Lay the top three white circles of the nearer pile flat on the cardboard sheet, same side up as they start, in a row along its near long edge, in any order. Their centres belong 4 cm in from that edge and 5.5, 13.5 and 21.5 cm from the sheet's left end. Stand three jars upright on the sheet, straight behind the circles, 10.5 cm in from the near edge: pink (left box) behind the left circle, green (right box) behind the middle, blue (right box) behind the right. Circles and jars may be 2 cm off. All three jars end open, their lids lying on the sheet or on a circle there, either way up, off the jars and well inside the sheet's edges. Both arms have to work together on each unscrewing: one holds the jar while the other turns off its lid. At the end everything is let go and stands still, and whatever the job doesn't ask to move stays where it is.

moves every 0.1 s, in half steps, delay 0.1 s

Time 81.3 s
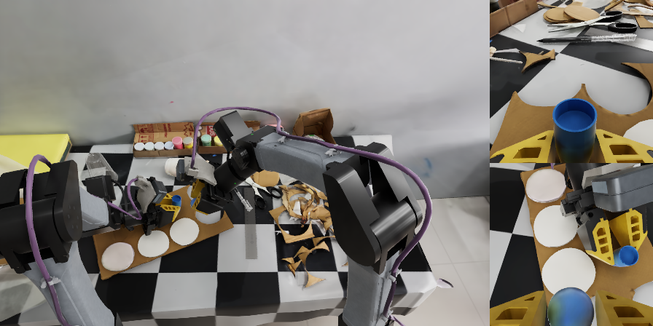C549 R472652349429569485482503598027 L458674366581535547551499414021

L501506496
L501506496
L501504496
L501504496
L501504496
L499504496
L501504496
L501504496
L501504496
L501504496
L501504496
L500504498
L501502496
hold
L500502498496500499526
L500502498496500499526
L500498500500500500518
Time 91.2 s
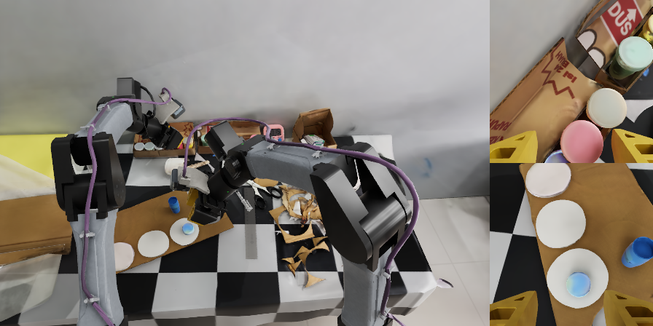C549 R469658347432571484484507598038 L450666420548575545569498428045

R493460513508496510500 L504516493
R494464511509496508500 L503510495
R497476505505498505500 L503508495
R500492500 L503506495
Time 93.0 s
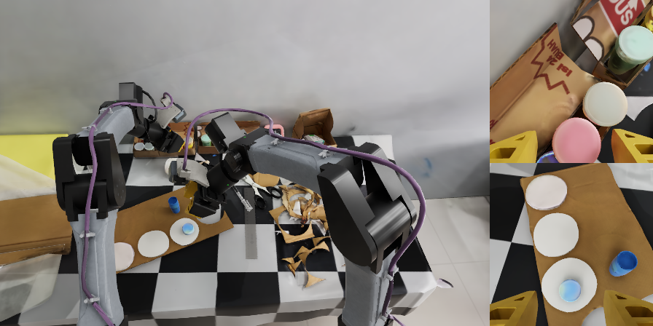C549 R469652348429568485482503598038 L450669419548576544569497428039

R500506500 L500496500500500500484
R500506500 L500496500500500500488
R502506500 L498498500500500502488
R500504500 L498498500500500502488
R500504500
R500504500
R500504500
R500504500
R500504500
R500504500
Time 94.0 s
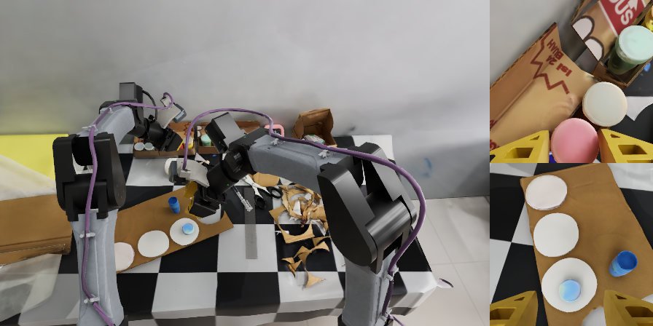C549 R469652348429568485482503598038 L450669419548576544570497428029

R500504500
hold
hold
hold
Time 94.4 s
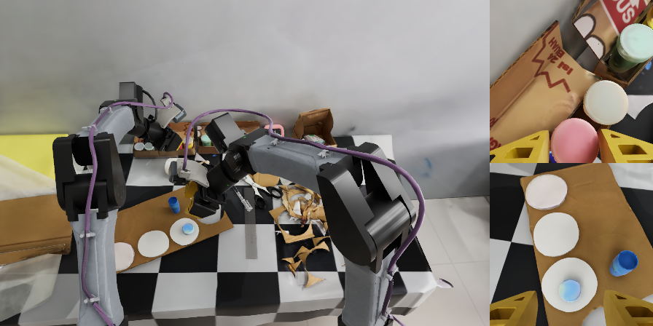C549 R469652348429569485482503598038 L450669419547577543570498428029

hold
R505502505497494514500 L502482500
R509502508496490528500 L502468500
R512502511494486540500 L502442502
R510498510494482546500 L502426498
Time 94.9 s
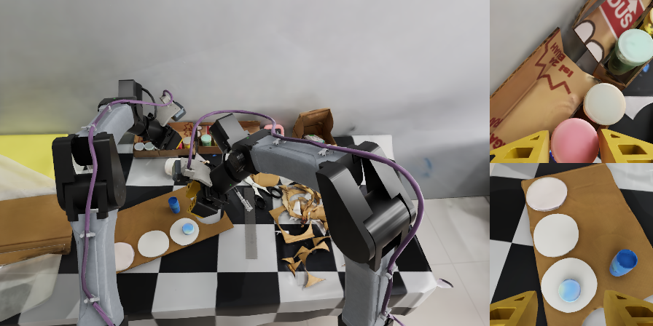C549 R470653349426565483482505598038 L450666420547577543570498428029

R502490509496478548500 L502414490500504498490
R499482504498478549500 L502414480500506498490
R498482500499480543500 L500424469497508497490
R500482498497480542505 L507446440495518497490
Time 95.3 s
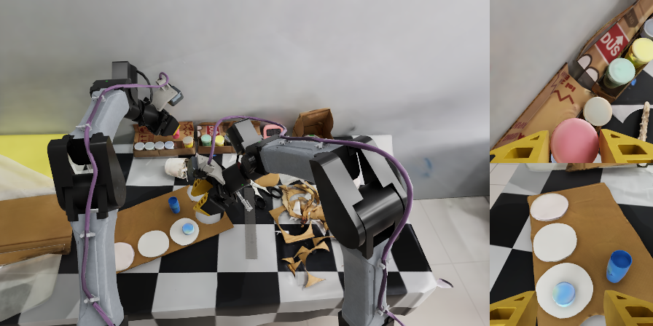C549 R472655352416549476476507597038 L450653421547576545569500428029

R504484499497480542505 L516462417497528497490
R506486499495482540500 L520474406497532495490
R508484502495484540500 L521468400501536494490
R508480502495484542500 L521462402508540493490
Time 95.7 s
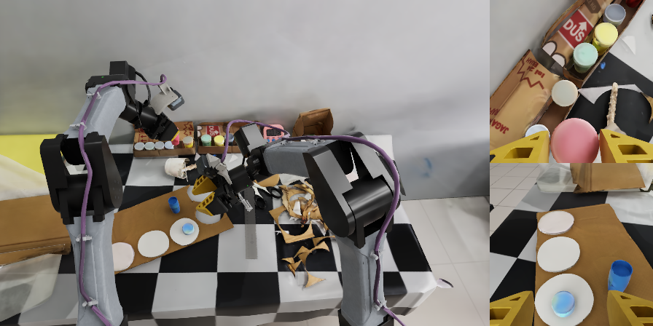C549 R472655353411534469469507595042 L452652411550579536561496421029

R508480502495484540500 L520466406508538493490
R506480501500488531500 L521472402506540491490
R502476500503490523500 L524476399506540491490
R498472500506494518500 L523480401504538491490
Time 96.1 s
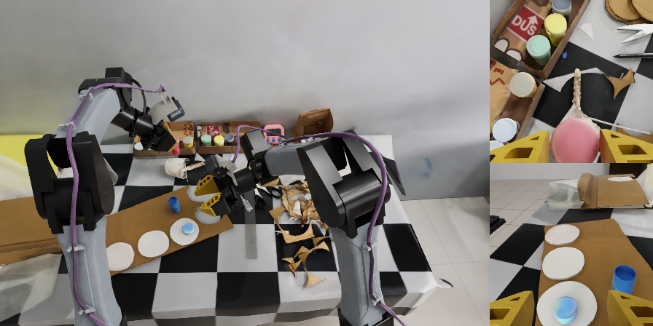C549 R474656353409520463464508593042 L454650399556578527547498412029

R498474502507496514500 L522478396504538491490
R497478503506496510500 L524476397504540491490
R500482500502496509500 L522478398502538490490
R500484500503498507500 L525480395502538490490
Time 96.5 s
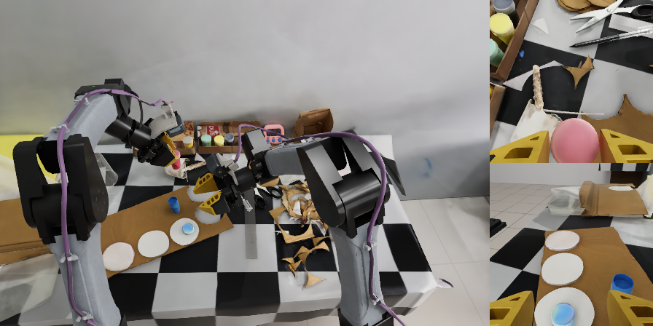C549 R473655354409517463463504593042 L457650386559578517530498405029

R500488500 L528482387500538490490
R500494500 L530482390498536489490
R502496500 L529480394498536489490
R502496502 L528482400499534487490
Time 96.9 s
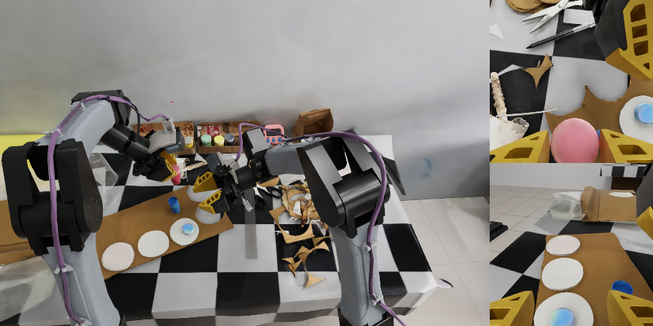C549 R473653353409515462462503592042 L459650373561579508513499401029

L529484404497532487490
L526484416496526489490
L526482426496522489490
L525482432494518489490
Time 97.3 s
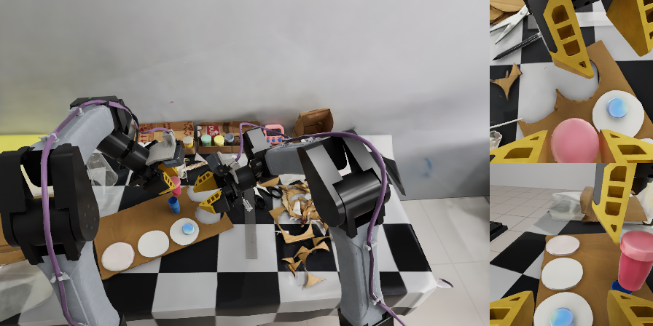C549 R473653354409515462462503592042 L461650364562578500500500400029

L522484437494514490490
L521486441492512490490
L518486443492510490490
L518486445492510490490
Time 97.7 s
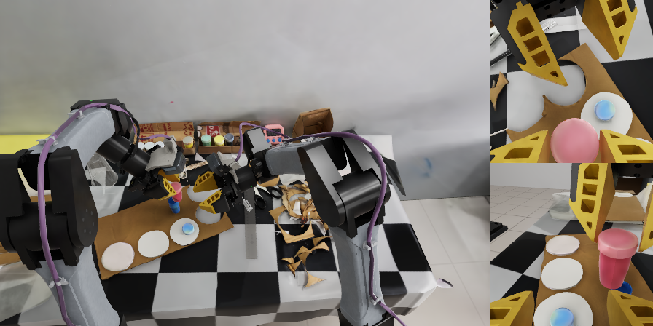C549 R473653354409515462462503592042 L462650360562578497493501400029

L518486443492510490490
L518484445491510492490
L517484450491508492490
L516484456490504492490
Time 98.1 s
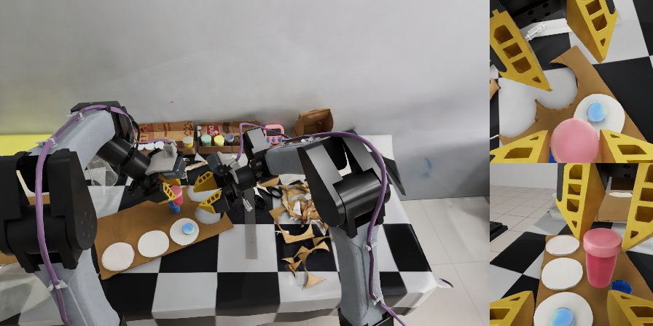C549 R473653354409515462462503592042 L463650357563578494489502401029

L513488460490502492490
L512488462490502492490
L512488462490502492490
L512488462490502492490
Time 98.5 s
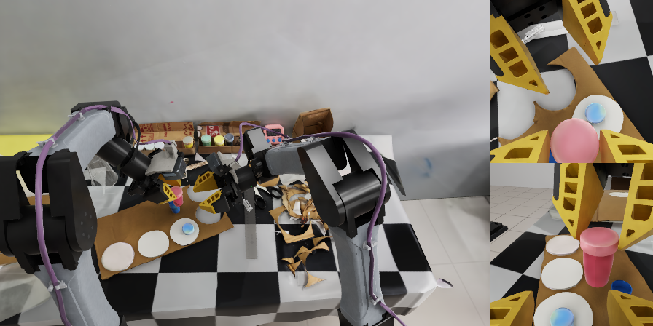C549 R473653354409515462462503592042 L463650356563578494488502401029

L511486468491500492490
L510488480495500493490
L508492490
L505498497
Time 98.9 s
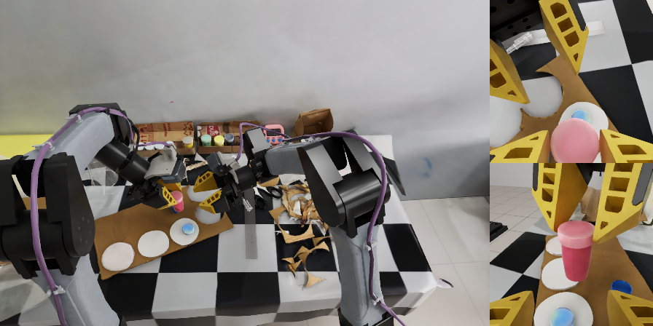C549 R473653354409515462462503592042 L464648352565576491487499401029

hold
hold
hold
hold
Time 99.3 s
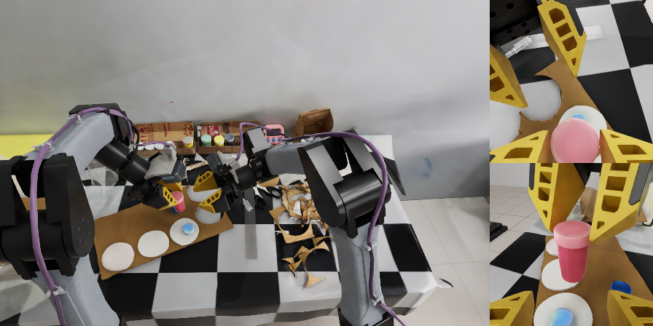C549 R473653354409515462462503592042 L465648352566575490487498401029

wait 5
R481500492
R466500487
R458502479500498500500
R462508477
R465512480
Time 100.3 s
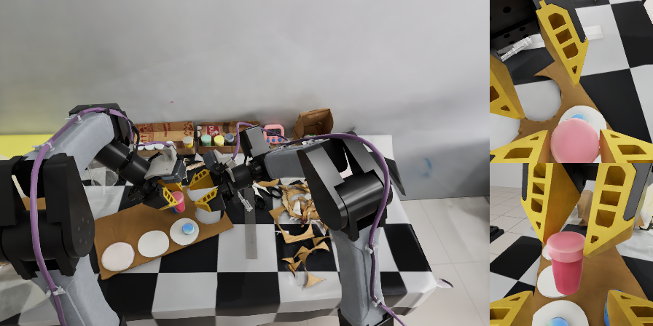C549 R470651353408514462462501593042 L465648352566575490487498401029

R473514484
R475516484
R477516483
R477516483
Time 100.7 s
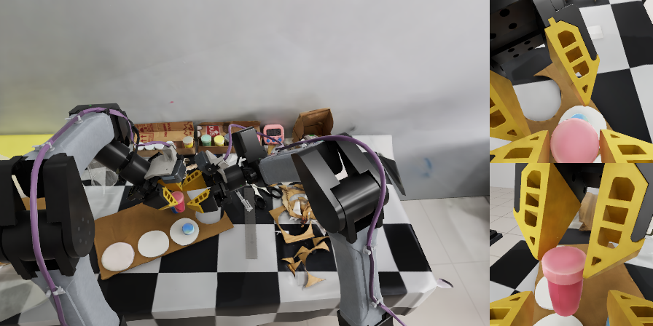C549 R466651352409514462462501592042 L465648352566575490487498401029

R477518483
R477520483
R481522482
R487522485
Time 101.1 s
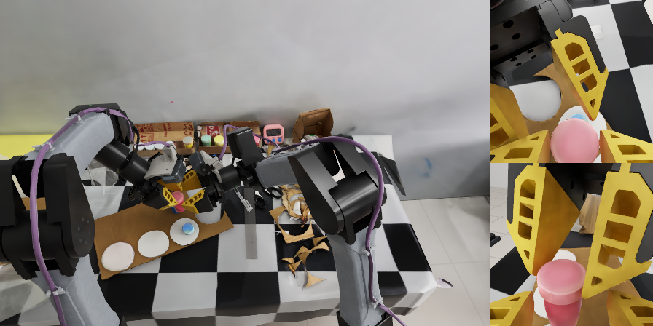C549 R464650352408514462462501593042 L465648352566575490487498401029

R489522483
R491522484
R491522484
R491522484
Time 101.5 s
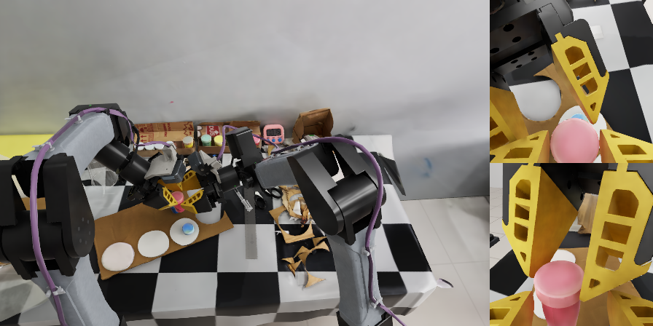C549 R463650352408514463463502593043 L465648352566575490487498401029

R493520486
R496516491
R497512495
R498510498
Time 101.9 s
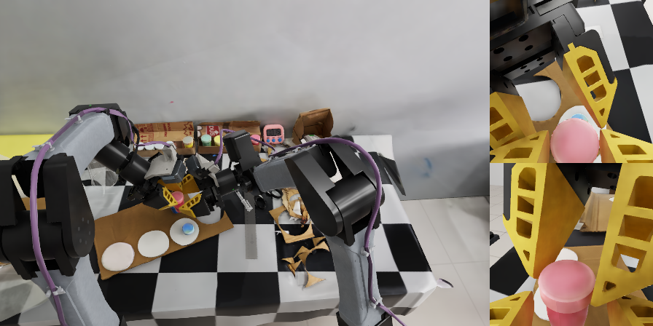C549 R462652350408515463462501593043 L465648352566575490487498401029

R498510498
R500508498
R500508498
R500508498
R502506498
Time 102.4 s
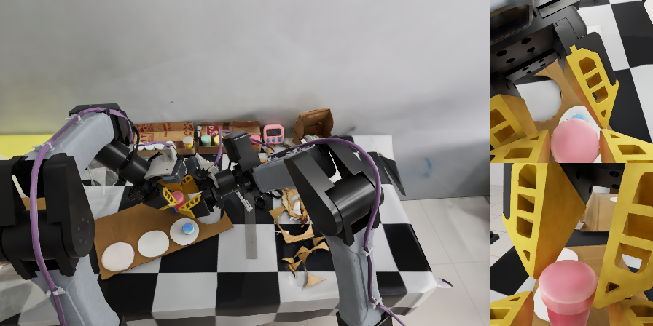C549 R462652350409515462462501593043 L465648352566575490487498401029

R502504500
R504502501
hold
hold
R502500500498500500466
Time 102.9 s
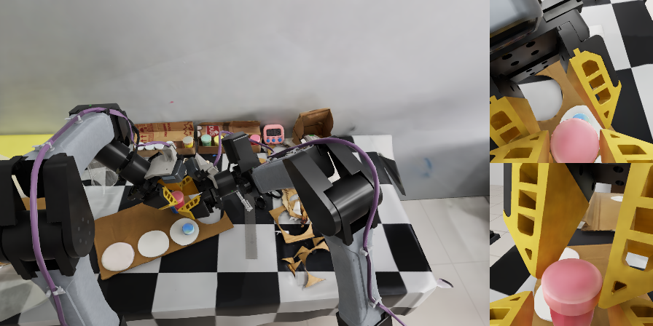C549 R462653350409515462462502592043 L465648352566575491487499401029

R502500500498500500466
R502498500498500500482
R502498500500500500487
R502498500500500500487
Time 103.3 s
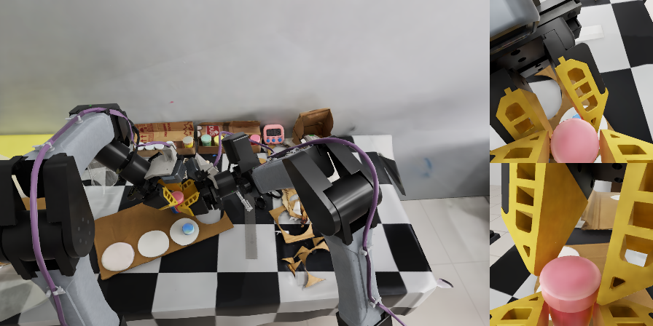C549 R462653350409516462462503592023 L465648352565575491487499401029

R502498500500500500487
L498500502498484502490
L496500501498468500490
L495498503500454500490
R497490503 L494492507502446502490
R497488505 L496490509502442502490
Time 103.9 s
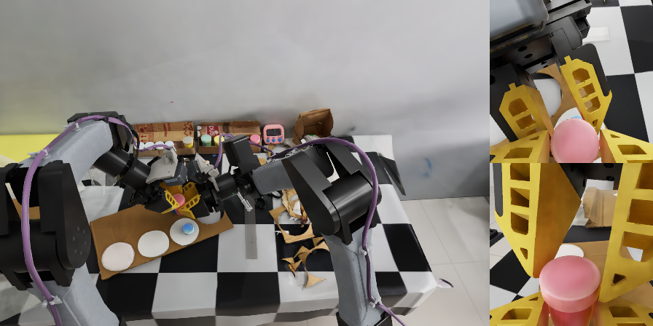C549 R463655348409515461461505592023 L465649351566575498499498400029

R496490507 L497492512500442500490
R496490509 L497492512500440500490
R496490509 L495492513500440500490
R496490509 L495492513500440500490
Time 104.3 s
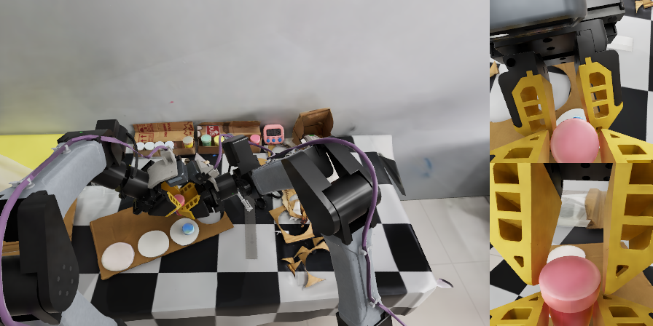C549 R462654348410515460460504592023 L465649351564575516526498403029

R496490509 L495492513500442502490
R496492509 L495492513500440502490
R496492509 L495492513502440500490
R496492507 L496492511502440500490
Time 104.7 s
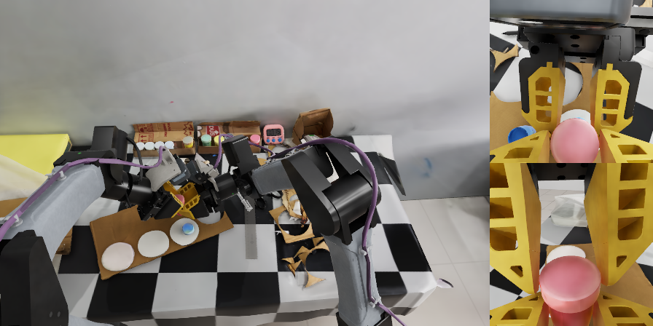C549 R462654348409515460460505592023 L464649351557576532551498414029

R496492507 L496490511500440498490
R497492505 L496492509500440498490
R497492505 L496492507501440496490
R499494504 L497494505499440496490
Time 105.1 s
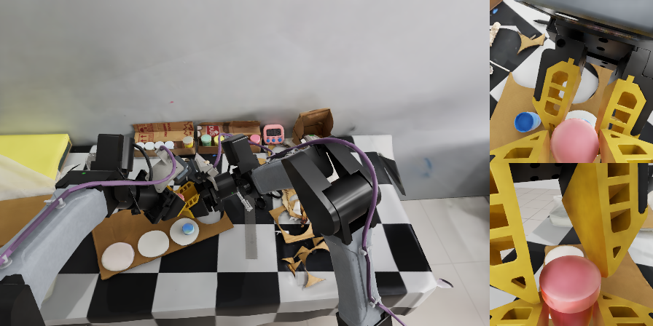C549 R462654349409515461461505592023 L464648352544577547572500431029

R499494504 L497494505499440496490
R500494502 L497494503499440496490
R500496502 L497496503501440496490
R500494500 L498496502501440494490
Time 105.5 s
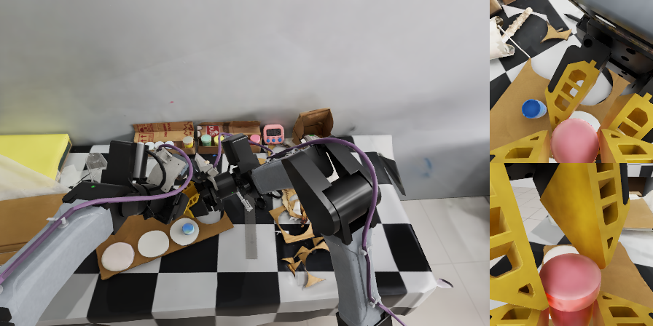C549 R462654349409516461461504592023 L463648352529577556588501453029

R500494500 L498498502501440494490
R500494498 L498498500502458492490
R500494498 L498496498502474492490
R500494498 L500490498501486494490
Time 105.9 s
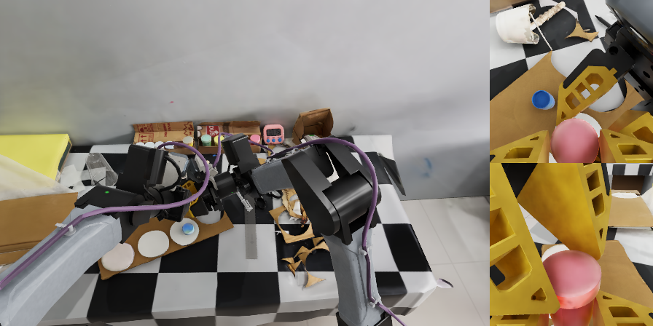C549 R462654349409516462462504593023 L462648352514577562597502476029

R501494496 L501484496503492497490
R501494496 L501474496
R501494496 L501466496
R501496496 L500460498
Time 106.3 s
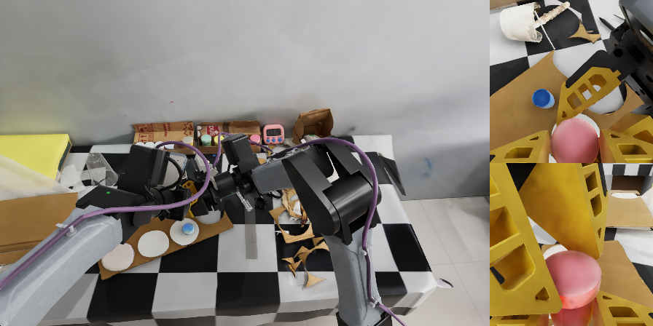C549 R462654349409516462462503593023 L462648352513577562598500480029

R500498498 L497460495
R501504496 L493460494
R501510496 L489462494
R500512498 L487460495
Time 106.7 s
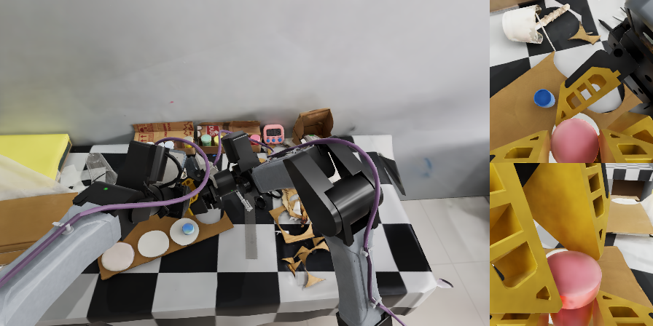C549 R462652349409515461461501592023 L462646352513578562598500480029

R502512500 L487458495505498497490
R503512503 L490460498507498497490
R505512505497502495490 L492462500509498498490
R505514505497504495490 L492462500508498500490
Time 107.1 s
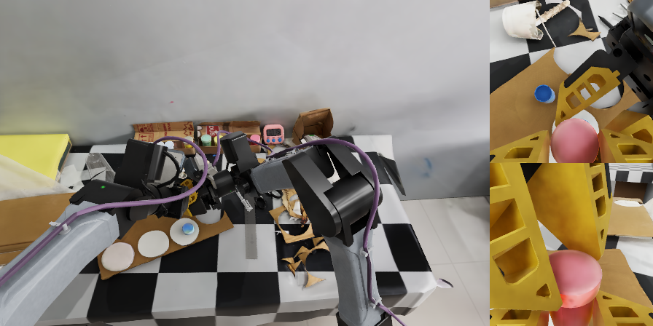C549 R461652348409514460460501592023 L462645351513579560598499480029

R505514505495504495490 L492462500508498500490
R505514505495504495490 L492462500508498500490
R505514505497502495490 L491466502508498500490
R503510497 L494478507508498500490
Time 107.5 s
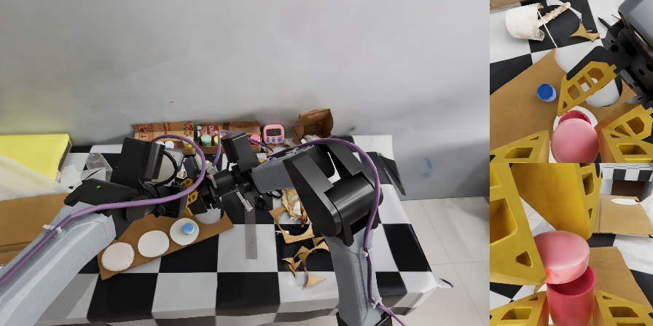C549 R462652350409515462462501593023 L461643350513578561598499480029

R499508487494496499490 L499486514508500500490
R495506485496494499490 L501488515508500500490
R497506487 L501488515508500500490
R498506489 L503488515506500499490
